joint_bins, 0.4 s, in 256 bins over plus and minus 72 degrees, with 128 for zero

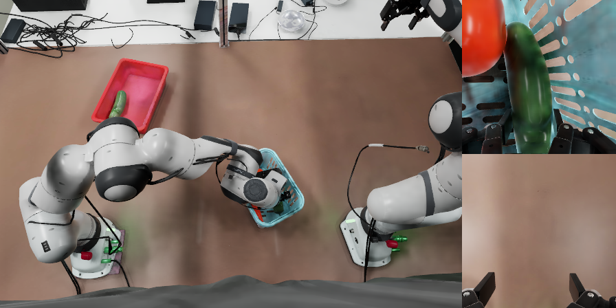R joints -2 4 -1 -86 -2 89 -7, 569 -569 465, -4 -2 -100, 3 -100 2, 88. L joints -64 42 -18 -104 49 160 -126, 111 -184 34, 15 -34 -93, 7 -93 35, 51. Camera -185 16 1182, 40 -2 -92, -4 -100 1

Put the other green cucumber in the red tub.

128 128 128 128 128 128 128 255 128 128 128 128 128 128 128 33
